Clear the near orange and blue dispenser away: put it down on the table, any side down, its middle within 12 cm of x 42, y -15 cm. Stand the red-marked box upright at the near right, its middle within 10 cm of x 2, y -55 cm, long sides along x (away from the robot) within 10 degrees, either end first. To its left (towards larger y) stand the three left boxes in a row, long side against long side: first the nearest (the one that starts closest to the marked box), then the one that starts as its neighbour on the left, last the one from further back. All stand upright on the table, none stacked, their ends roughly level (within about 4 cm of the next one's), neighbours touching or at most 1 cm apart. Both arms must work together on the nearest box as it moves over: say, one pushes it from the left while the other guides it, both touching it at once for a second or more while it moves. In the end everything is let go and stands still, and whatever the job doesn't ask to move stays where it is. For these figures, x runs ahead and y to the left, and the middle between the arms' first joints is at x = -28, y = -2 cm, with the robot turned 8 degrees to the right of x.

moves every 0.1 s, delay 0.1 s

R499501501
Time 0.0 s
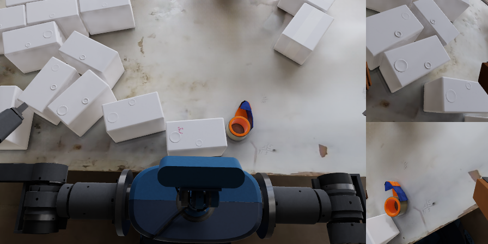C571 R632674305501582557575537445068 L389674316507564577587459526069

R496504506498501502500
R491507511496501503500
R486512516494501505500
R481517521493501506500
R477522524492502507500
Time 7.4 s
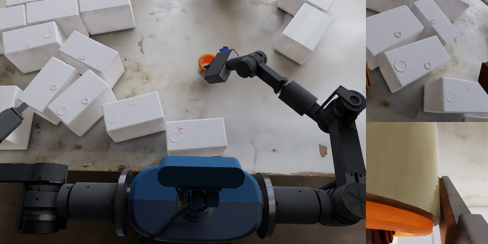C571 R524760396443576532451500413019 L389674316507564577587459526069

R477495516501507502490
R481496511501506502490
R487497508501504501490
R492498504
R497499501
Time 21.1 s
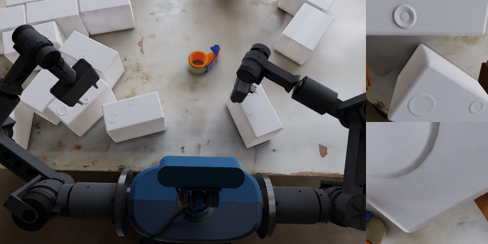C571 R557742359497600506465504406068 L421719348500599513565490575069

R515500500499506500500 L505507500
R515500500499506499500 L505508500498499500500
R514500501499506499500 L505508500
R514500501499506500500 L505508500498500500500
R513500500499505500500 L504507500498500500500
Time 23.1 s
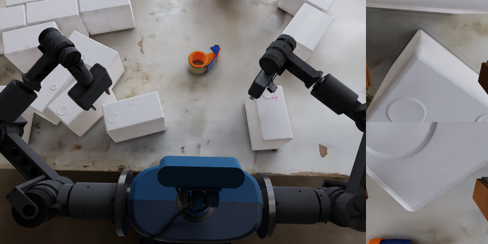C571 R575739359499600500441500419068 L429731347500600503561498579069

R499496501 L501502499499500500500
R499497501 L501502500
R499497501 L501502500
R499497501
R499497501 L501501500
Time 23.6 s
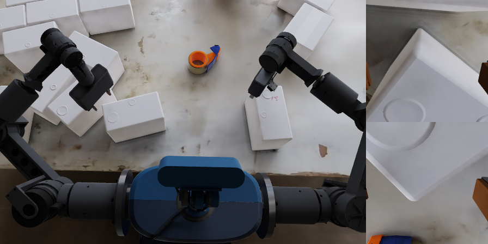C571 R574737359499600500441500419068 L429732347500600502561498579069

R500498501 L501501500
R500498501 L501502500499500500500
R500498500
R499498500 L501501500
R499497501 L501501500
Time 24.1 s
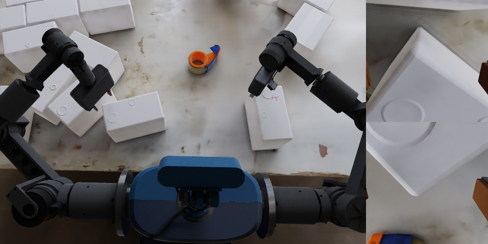C571 R574736360499600500441500419068 L430733347500600501561499579069

R499497501 L501502500
R500498500
R500498500 L500501500
R499498501 L501501499499499500500
hold
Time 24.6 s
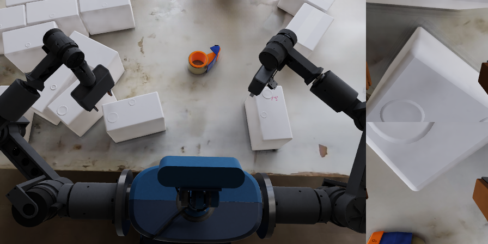C571 R574734360499600500441500419068 L430734347500600501561499579069

hold
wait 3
R498500498 L498504499
R495500497501500501500 L496507498
R494500496501499502500 L497511498
R494499496 L499514499
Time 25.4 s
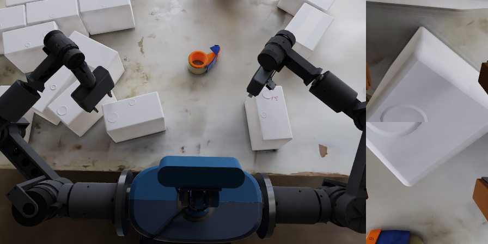C571 R572734359498600501442500418068 L430736346500600500561500579069

R494500496501499502500 L500514500
R494500496 L500513500
R494500496501500502500 L505509497
R493500496 L511505495
R494500497501499501500 L512503495
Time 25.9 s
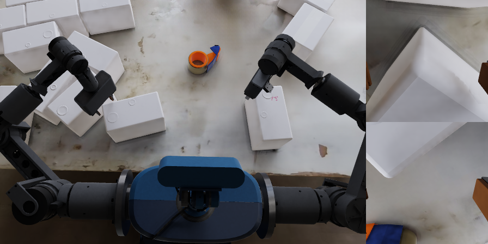C571 R569734357495600502443499418068 L431742346500600500560500580069

R494500496501499502500 L510502492500497500500
R494500496 L508500489500494500500
R494500496501499502500 L508500488500493500500
R494500496 L508500488500493500500
R495500496501499502500 L508500488500494500500
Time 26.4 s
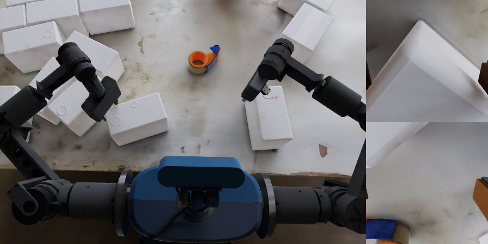C571 R565734355492600504445499417068 L435743340500600500553500585069

R494500496 L508500489500493500500
R494500496501500501500 L509500490500493500500
R493500496501499502500 L510500490500493500500
R494500497 L510500489500493500500
R494500497501499502500 L509500489500493500500
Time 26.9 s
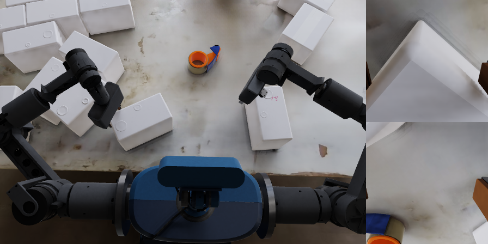C571 R562734353489599505446499416068 L439743334500600500541500591069

R493500496 L510500490500493500500
R493499495501499502500 L511500490500493500500
R493500495 L511500490500494500500
R493500495501499502500 L511500491500494500500
R493500495 L511500491500493500500
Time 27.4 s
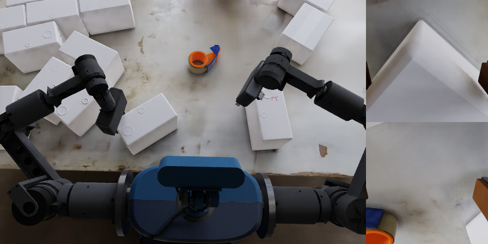C571 R558734351486599507448499415068 L445743329500600500528500596069

R496500498 L506500494500496499500
R496500498501500502500 L507500495500496500500
R493500496 L510500493500494500500
R493500495501499502500 L512500492500494500500
R493500495 L512499492500493500500
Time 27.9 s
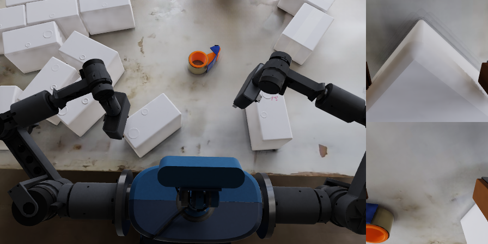C571 R555734349483598508449499414068 L449743325500600500517500599069

R493500495501499502500 L513500492500493500500
R495500497 L508500495500496500500
R496500498501499501500 L508500496500496500500
R494500497501499502500 L512500495500494500500
R493500496 L514500494500494500500
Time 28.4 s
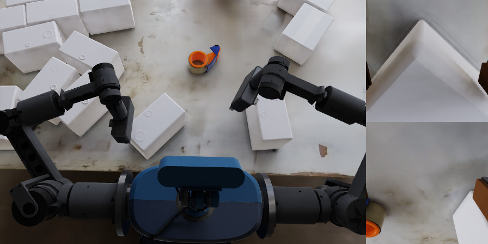C571 R552734347480598509451498413068 L454743321500600500506500600069

R493500495501499502500 L514500495500494500500
R493500495 L513500495500494500500
R495500497 L510500496500495500500
R495500497500499501500 L511500497500495500500
R494500496501499502500 L513500497500495500500
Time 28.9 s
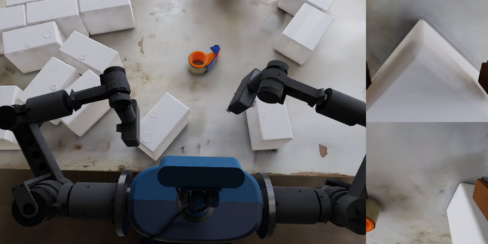C571 R549734345478597510452498413068 L461743319500600500495500600069

R494500496 L514500497500495500500
R494500496501499502500 L514500497500494500500
R493500496 L514500498500494500500
R494500496501500502500 L513500498500495500500
R494500496 L514500499500495500500
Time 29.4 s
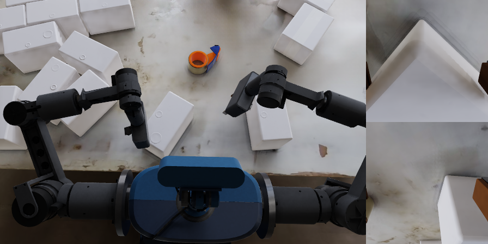C571 R545734343474596512453498412068 L468743317500600500484500599069

R494500496501499502500 L514500500500495500500
R494499496 L514500500500495500500
R494500496500499502500 L515500500500495500500
R493500496501499502500 L515500501500495500500
R494500497 L513500501500495500500
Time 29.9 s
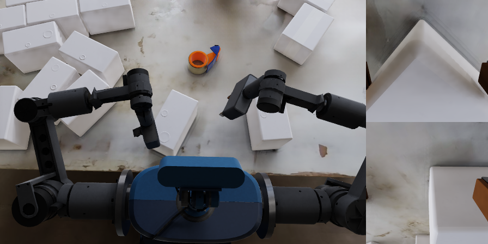C571 R542734341471595513455498411068 L475743317500600500474500597069

R494500497501499501500 L513500501500495500500
R494500496501499502500 L514500502500496500500
R494500495 L514500503500496500500
R493500496500499502500 L514500504500495500500
R493500496 L514500504500495500500
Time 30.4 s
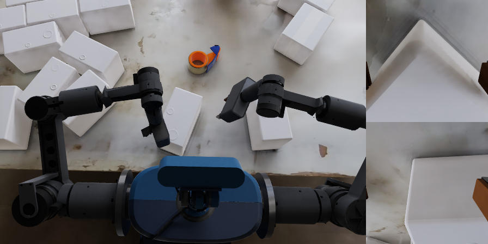C571 R539734339469594514456498410068 L482742318500600500466500594069

R494500496501499502500 L513500503500496500500
R494500496 L506495500
R494500496501499502500 L499489498
R494500496 L496487498
R494500496501499501500 L496486498
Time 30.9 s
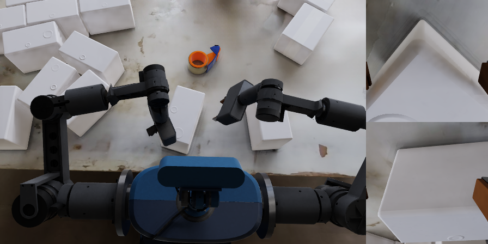C571 R536734337465593515458499409068 L486740318500600500461500592069

R494500496501499502500 L496486498
R494500496 L496487498
R494500496501500502500 L498493504501505496500
R493500496 L500498511501510493500
R494500496501499501500 L500499514500510492500
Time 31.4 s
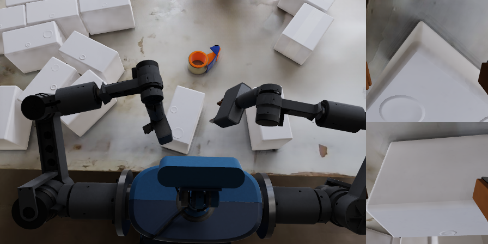C571 R532734335463591516459499409068 L484734319504600501467500594069

R494500496501499502500 L500500514500510492500
R494500496 L500500514500510492500
R494500496501499502500 L500500514500510492500
R493500496 L500500514500510492500
R494500496500499502500 L500500513500510492500
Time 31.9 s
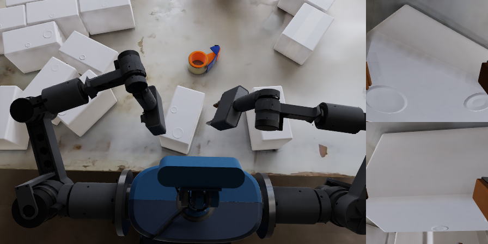C571 R529734333460590517460500408068 L485734326518598498488504599069

R494500496 L500500513500510492500
R494501496501499501500 L500500513500510492500
R496500498 L500500508500505495500
R496500497500500501500 L500500507500504496500
R496500497500500502500 L501500509500507495500
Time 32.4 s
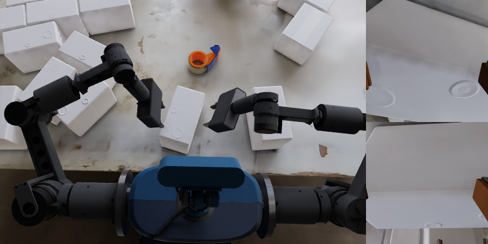C571 R526734331458589517461499408068 L485734332529595494505504600069

R496500497 L500500509500506495500
R497500498501499501500 L500500508500506495500
R497500498 L500500508500506495500
R497500498 L500500507500505496500
R497500498 L500500506500504497500
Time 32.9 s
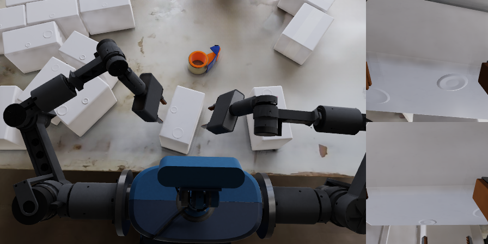C571 R525734330456588518463500407068 L485734336537593490518503598069

R497500498500500501500 L500500505500504497500
R497500498 L500500505500504497500
R498500499 L500500505500504497500
R498500499501500501500 L501500504500503497500
R498500499 L500500504500503498500
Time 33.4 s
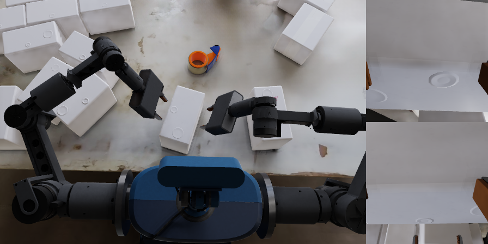C571 R523734329455587518463500407068 L485734339541590487525502597069

R498500499 L500500503500503498500
R499500499 L500500503
R499500499 L500500502500501499500
R498500499500499501500 L500500502500502498500
L500500502
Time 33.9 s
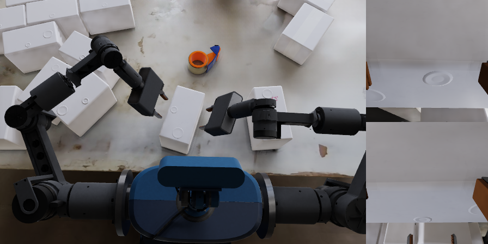C571 R523734329454587518463500407068 L485734340543589486529501596069

L500500503500502499500
R499500499 L500500503500502499500
L501500502500502499500
R499500499 L500500502500502498500
R498500499 L500500502
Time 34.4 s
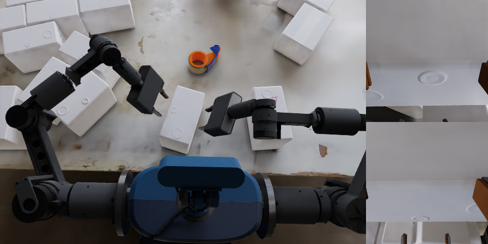C571 R522734329453587518464500407068 L486734342545588484533500594069

R498500499 L500500502500502499500
L500500502500503499500
R499500499 L500500502500502498500
L500500502
hold
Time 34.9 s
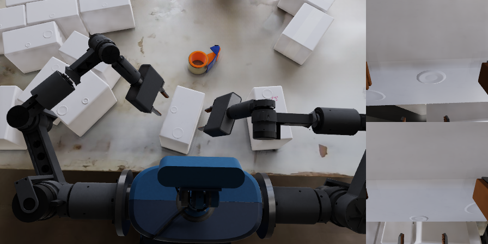C571 R522734328453587518464500407068 L486734343546587483536499593069

hold
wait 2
R500505503500497501500 L498505500500497500500
R502509507500494501500 L496509500500495500500
R502511505500497500500 L497512500500497500500
R500511501 L499514500
